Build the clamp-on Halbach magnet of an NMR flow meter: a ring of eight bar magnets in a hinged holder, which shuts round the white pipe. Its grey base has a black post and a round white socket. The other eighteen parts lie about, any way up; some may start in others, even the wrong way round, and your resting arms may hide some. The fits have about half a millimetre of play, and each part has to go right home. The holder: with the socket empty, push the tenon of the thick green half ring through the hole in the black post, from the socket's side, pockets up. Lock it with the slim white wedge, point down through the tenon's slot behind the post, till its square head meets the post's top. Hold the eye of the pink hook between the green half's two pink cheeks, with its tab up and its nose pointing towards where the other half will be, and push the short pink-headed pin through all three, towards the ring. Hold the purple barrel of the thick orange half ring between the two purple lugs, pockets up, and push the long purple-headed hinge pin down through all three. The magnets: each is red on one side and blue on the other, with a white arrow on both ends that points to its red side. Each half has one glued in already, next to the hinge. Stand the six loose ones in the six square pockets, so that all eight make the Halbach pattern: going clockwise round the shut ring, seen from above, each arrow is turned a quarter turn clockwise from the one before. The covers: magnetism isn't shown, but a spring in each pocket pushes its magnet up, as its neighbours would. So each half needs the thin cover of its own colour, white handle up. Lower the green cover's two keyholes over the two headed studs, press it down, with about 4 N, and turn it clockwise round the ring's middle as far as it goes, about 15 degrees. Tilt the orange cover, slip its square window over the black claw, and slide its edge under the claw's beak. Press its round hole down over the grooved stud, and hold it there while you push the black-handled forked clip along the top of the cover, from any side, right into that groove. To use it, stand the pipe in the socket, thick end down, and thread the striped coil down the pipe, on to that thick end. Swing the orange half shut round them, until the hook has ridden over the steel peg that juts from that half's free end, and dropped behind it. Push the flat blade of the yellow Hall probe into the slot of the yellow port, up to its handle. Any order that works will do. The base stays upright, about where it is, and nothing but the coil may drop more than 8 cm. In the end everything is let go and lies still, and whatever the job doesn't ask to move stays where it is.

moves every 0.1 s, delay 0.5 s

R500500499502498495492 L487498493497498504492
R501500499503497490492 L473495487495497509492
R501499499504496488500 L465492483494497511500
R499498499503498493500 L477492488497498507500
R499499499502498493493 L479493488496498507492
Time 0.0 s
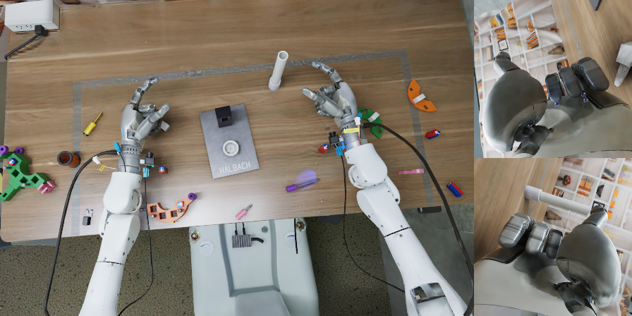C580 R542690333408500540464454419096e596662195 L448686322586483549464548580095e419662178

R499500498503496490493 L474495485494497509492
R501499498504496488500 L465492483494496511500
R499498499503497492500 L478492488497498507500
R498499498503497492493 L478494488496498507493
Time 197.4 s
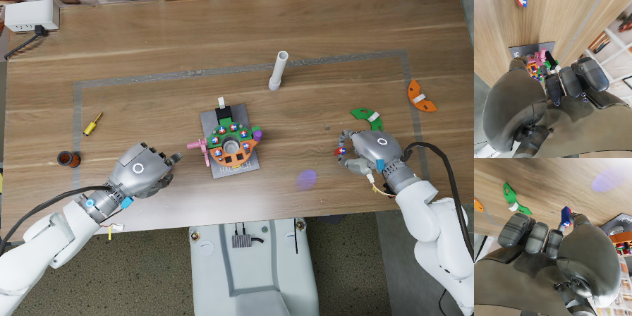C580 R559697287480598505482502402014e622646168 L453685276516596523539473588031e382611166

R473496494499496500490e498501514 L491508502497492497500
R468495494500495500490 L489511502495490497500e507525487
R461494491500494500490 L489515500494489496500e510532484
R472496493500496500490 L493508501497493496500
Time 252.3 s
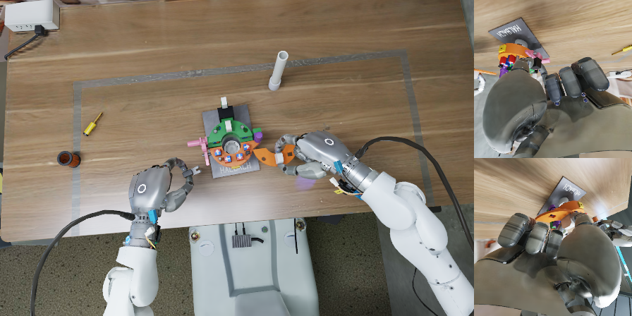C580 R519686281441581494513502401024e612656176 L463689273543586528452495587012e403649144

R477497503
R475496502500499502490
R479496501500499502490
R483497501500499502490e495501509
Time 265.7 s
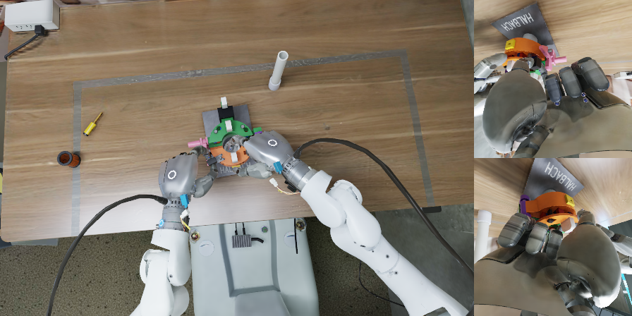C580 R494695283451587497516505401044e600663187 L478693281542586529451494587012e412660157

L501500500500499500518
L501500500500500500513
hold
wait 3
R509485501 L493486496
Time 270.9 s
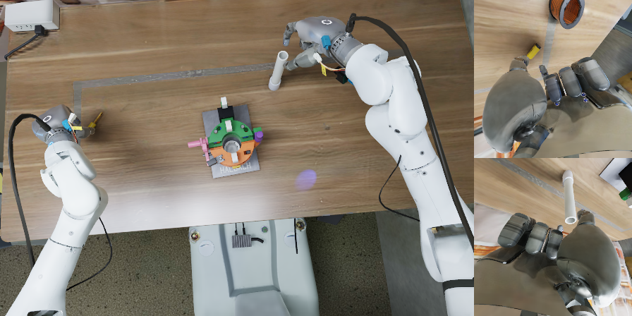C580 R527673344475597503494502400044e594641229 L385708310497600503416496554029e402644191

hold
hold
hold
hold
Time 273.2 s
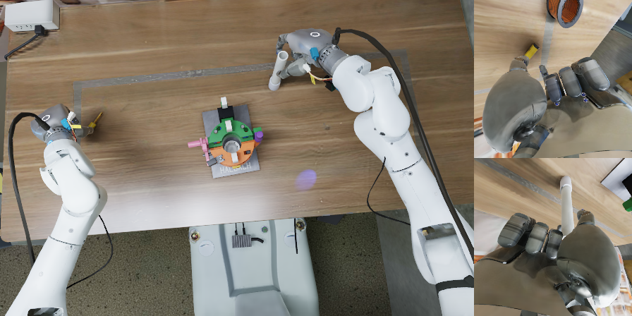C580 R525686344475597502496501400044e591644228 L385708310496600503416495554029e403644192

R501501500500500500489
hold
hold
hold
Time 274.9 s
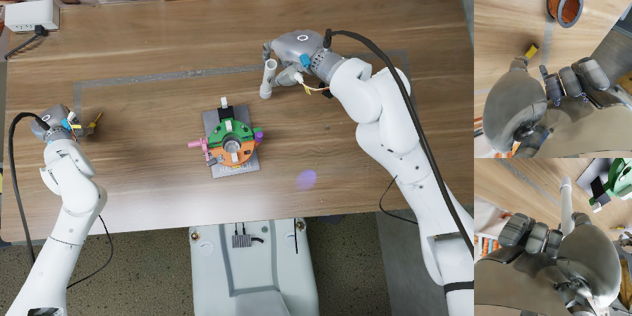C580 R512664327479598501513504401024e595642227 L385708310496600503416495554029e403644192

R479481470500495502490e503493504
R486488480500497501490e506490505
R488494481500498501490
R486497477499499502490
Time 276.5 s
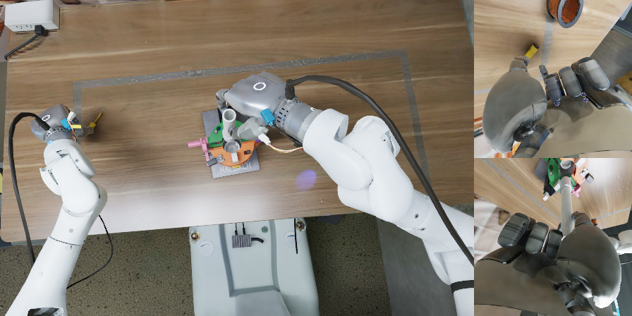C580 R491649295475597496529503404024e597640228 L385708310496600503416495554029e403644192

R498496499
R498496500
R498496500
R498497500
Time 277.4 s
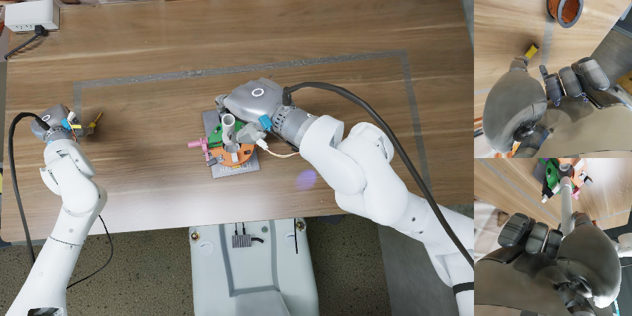C580 R490652294475597496529504404024e598640227 L385708310496600503416495554029e403644192

R501511500
R501522500
R503530500498500500490
R503531500
R503530500
R503530500
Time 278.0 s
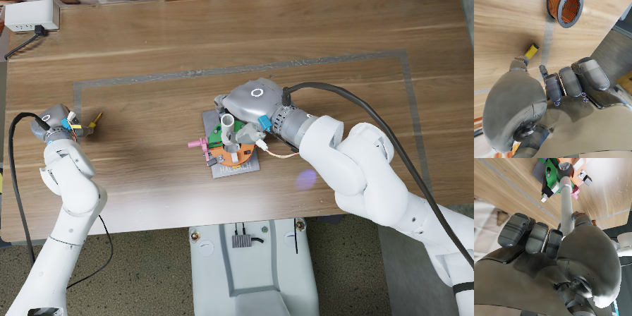C580 R490652294474597497529505404024e598641226 L385708310496600503416495554029e403644192

R503529500
R503526500
R502520500
R502512500
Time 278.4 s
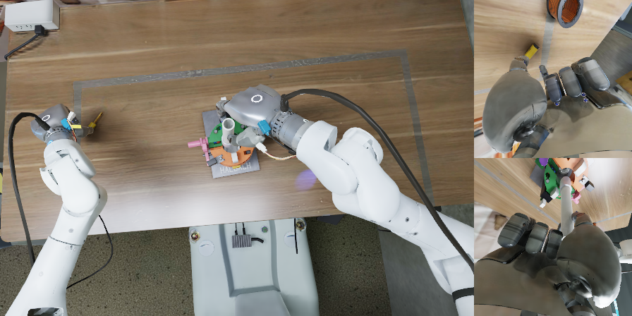C580 R490662294474596496529504404024e599644223 L385708310496600503416495554029e403644192

R502510500
R502510500
R502512500
R502511500
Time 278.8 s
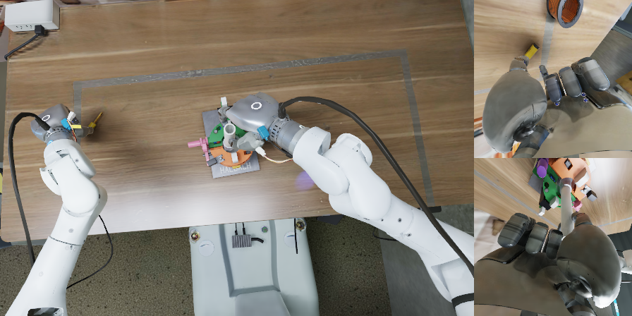C580 R491671294474596495529503404024e600646219 L385708310496600503416495554029e403644192

R502510500
R502510500
R502509500
R501506500
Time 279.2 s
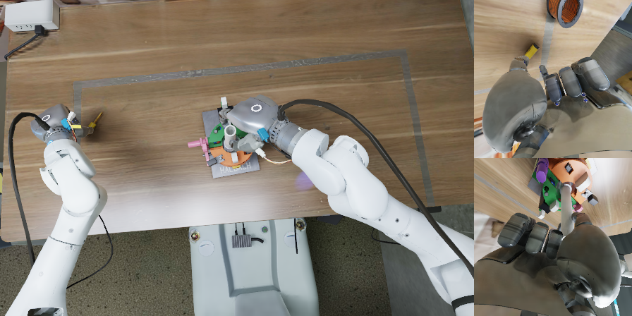C580 R491674294474596495529503404024e601647218 L385708310496600503416495554029e403644192

R501503500
R501502500
hold
hold
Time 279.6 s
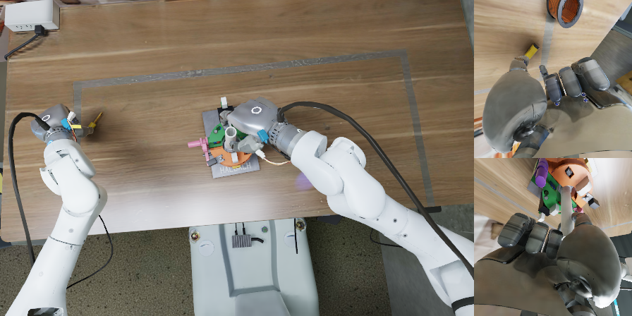C580 R491677294474596495529503404024e601648217 L385708310496600503416495554029e403644192

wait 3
R501502500
R501504499
R500505499
R498504500
R498502501
R499501502
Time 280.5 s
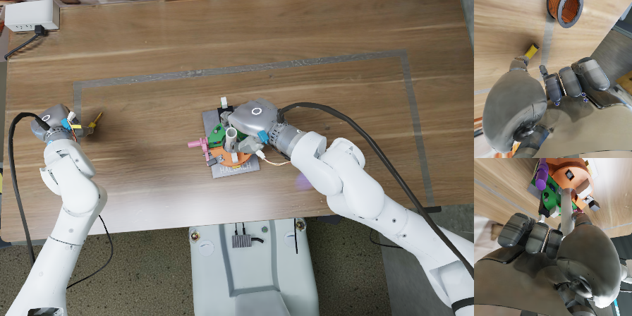C580 R491678294474597495529503404024e601648217 L385708310496600503416495554029e403644192

R501500501
hold
R501500499
R500501498
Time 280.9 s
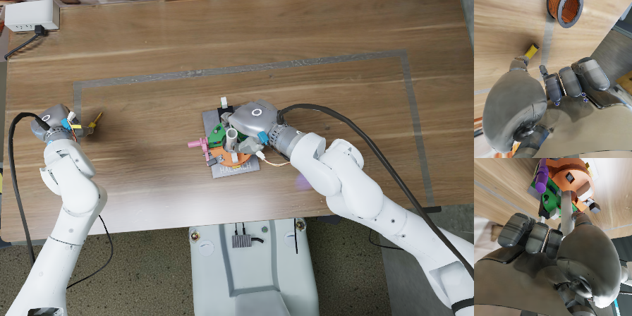C580 R492680294475597495529503404024e601648216 L385708310496600503416495554029e403644192

hold
R499500500
R499500501
R500500502
R500500501
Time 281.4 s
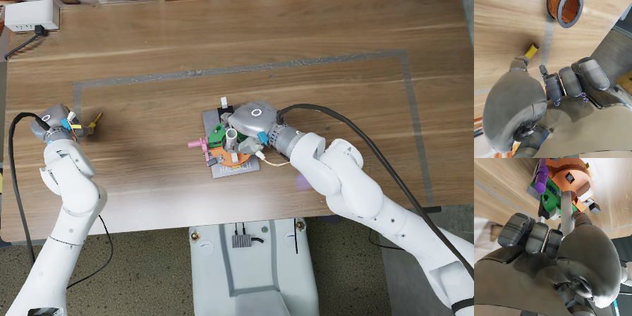C580 R492680294475597495529503404024e601648216 L385708310496600503416495554029e403644192

R501501500
R501504501
R500506501
R500500500
R500500500500500500490
hold
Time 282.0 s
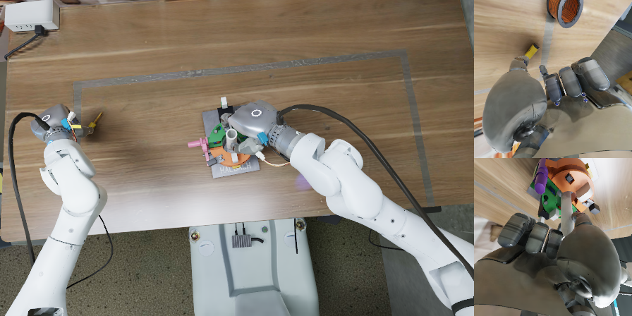C580 R491680294475597495530503405024e601649216 L385708310496600503416495554029e403644192

hold
hold
hold
R500502501
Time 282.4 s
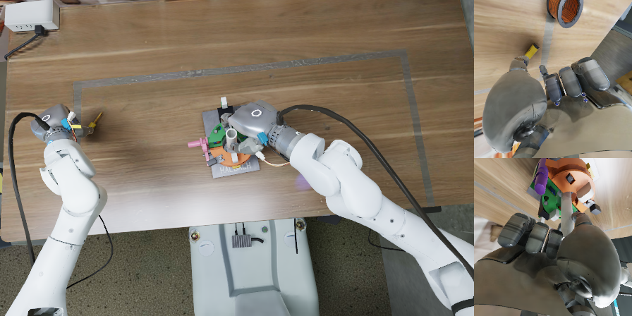C580 R491681294474597495529503404024e601649216 L385708310496600503416495554029e403644192

R500504501499501500490
R500506501
R500506501
R500506501
R500505500
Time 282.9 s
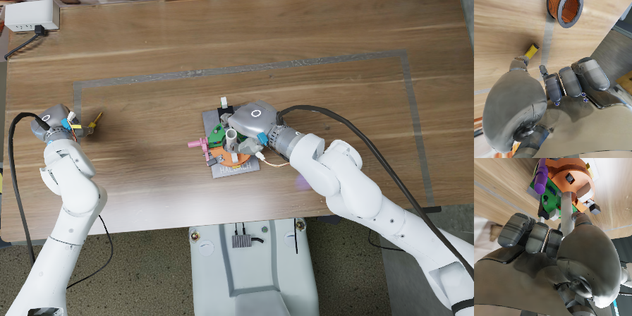C580 R491681294474597496530504405024e601649216 L385708310496600503416495554029e403644192

R500505500
R500506500
R500504500
hold
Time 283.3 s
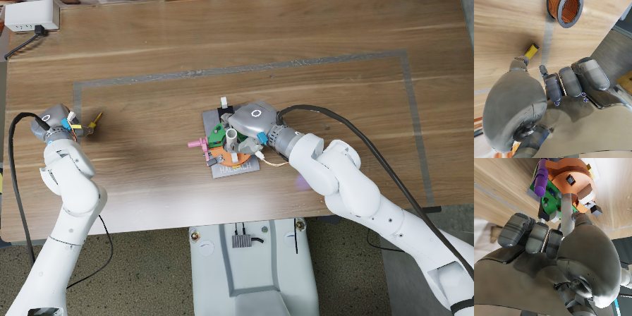C580 R491683294474596495529503404024e601649216 L385708310496600503416495554029e403644192

hold
hold
R500500500500500500527
R500499500500500500527
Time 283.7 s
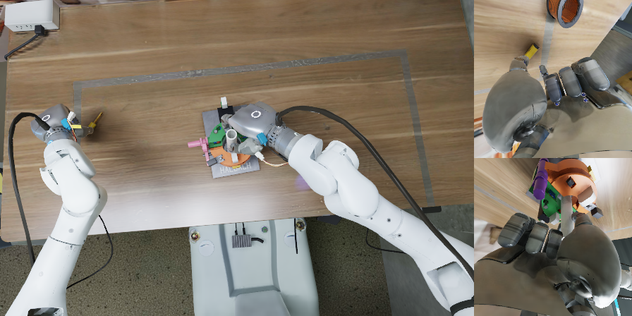C580 R491684294474596495529503404024e601649215 L385708310496600503416495554029e403644192

R500499500499500500517
hold
hold
hold
hold
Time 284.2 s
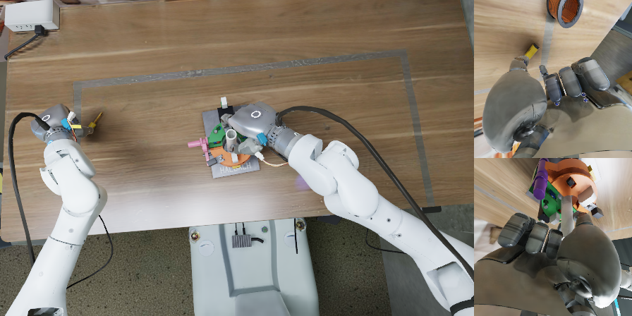C580 R491685294474596495529503404043e601649215 L385708310496600503416495554029e403644192

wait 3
L499511501
L498519502
L497523499
L496515499499499500500
L497512499
L498510501
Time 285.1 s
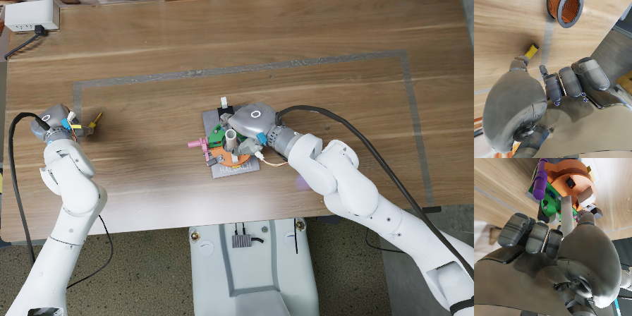C580 R491685294474596494529502404044e600649215 L385709311496600503416495554029e403644192

L499510500
L498509499
L498506499
L499505499
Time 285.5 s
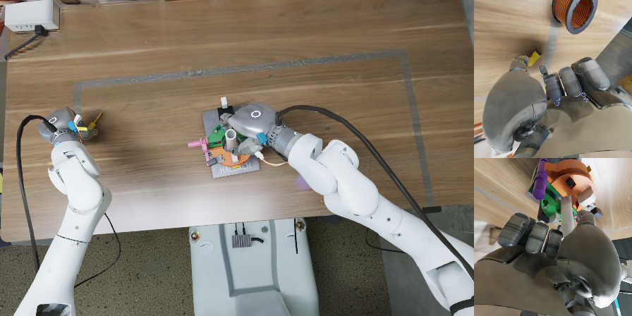C580 R491685294474596494529502404044e600649215 L384716310496600502416495554029e406647193

L499505500
L499504500
L499503500
L499503500500500500490
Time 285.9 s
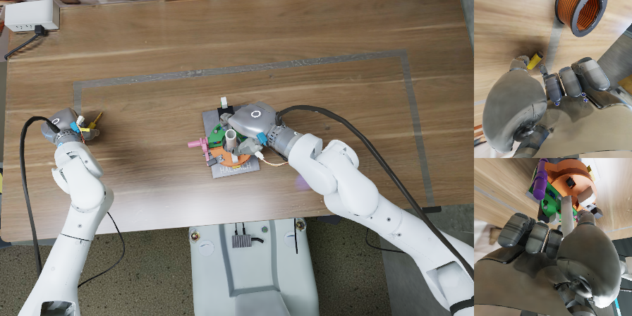C580 R491685294474596494529502404044e600649215 L384719311496600502416496554029e407647193

L499505500500500500490
L499503499499500500475
L499502499499499500480
L499501499500499500490
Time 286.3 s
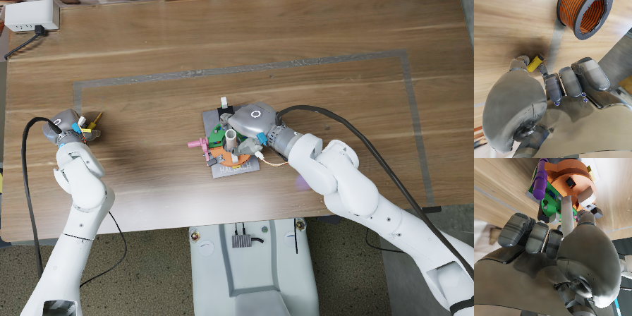C580 R491685294474596494529502404044e600649215 L384720311496600502416496554029e407648194

L499501499500500500490
L499501499500500501490
hold
hold
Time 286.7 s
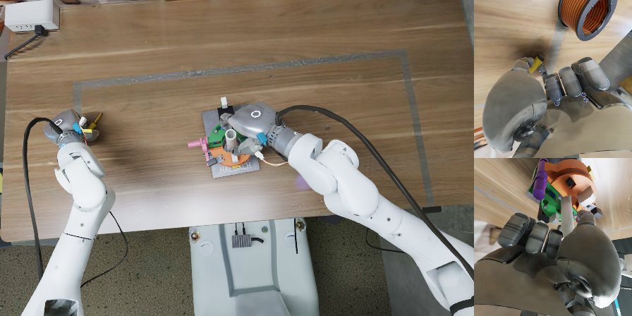C580 R491685294474596494529502404044e600649215 L384721311496600502416496554012e408648194

hold
hold
R504484501 L505489496500500497491
R508469502 L510477493500500495491
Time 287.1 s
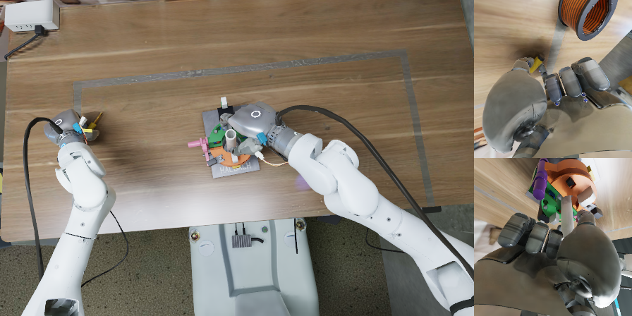C580 R491685294474596494529502404044e601649216 L384721311496600502416495554012e408648193

R513460507500498503500 L517475489502499491491
R515462507498496506500 L523481487503499488491
R518466509498496507500 L526490483503499487491
R518475505498495508500 L526490482503499487491
R518483498497493510500 L526488481503498487491
R516490496497494509500 L523488483502498488491
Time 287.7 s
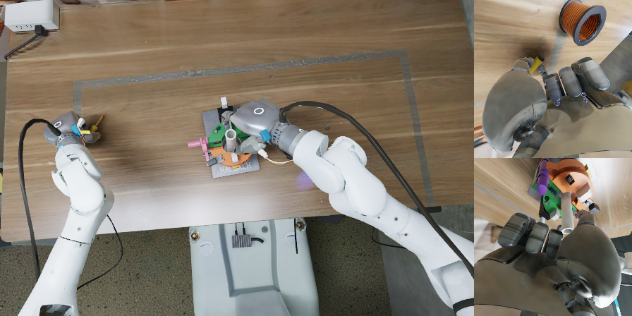C580 R493675294472596492531501405044e603647217 L388716308503600502415501553012e405648190

R514501490497494509500 L524489483503499488491
R510509480498493510500 L525488483503499487491
R509515478497493509500 L524490483503499487491
R508519475497493509500 L523489484503498488491
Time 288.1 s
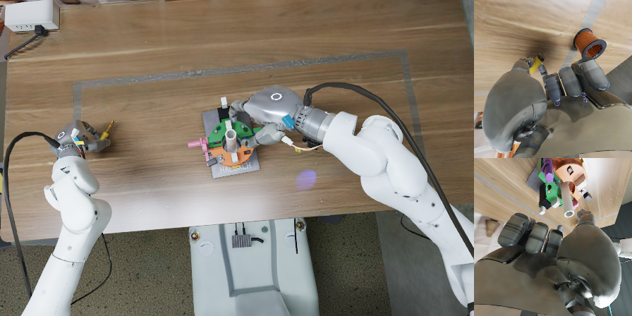C580 R499664293462591484540501408044e608643215 L400714300522597504416517552012e403649181

R507521474498493509500 L524490483503498487491
R506524471498493509500 L525490483503499487491
R505524471497493509500 L524490483502499488491
R505525471497493509500 L524490483502498488491
